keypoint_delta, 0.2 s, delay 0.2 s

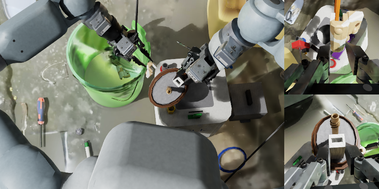R 99 902 347, -51 85 -14, -71 -33 63, 22. L 18 1014 450, 65 69 -31, -69 37 -63, 23. Camera 1450, 0 95 32, 100 0 0

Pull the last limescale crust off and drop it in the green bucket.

R500500500485493514516507487 L459509535507501522473523497
